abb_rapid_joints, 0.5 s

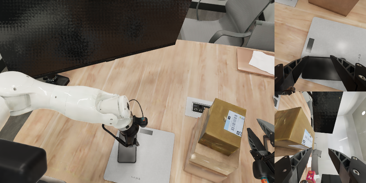R joints -124 -50 155 -102 -1 -51 47, 346 -489 337, 91 39 -13, 16 -4 99, 49. L joints 15 -77 10 -93 -90 59 18, 346 -123 65, 8 -30 -95, -96 -28 1, 67. Camera 33 -205 839, 57 14 -81, 24 -97 0
T_ROB_R: MoveAbsJ [-124.4,-50.5,154.7,-101.7,-1.2,-50.6,47.0], vmax, fine, tool0;
T_ROB_R: g_MoveTo 49.3;
T_ROB_L: MoveAbsJ [15.4,-77.3,9.5,-93.3,-90.3,59.4,17.7], vmax, fine, tool0;
T_ROB_L: g_MoveTo 67.0;

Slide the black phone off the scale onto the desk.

T_ROB_R: MoveAbsJ [-124.1,-52.2,154.9,-100.5,-3.1,-52.7,46.6], vmax, fine, tool0;
T_ROB_R: g_MoveTo 43.6;
T_ROB_L: MoveAbsJ [9.5,-81.4,16.8,-92.8,-96.8,55.9,18.4], vmax, fine, tool0;
T_ROB_L: g_MoveTo 66.8;
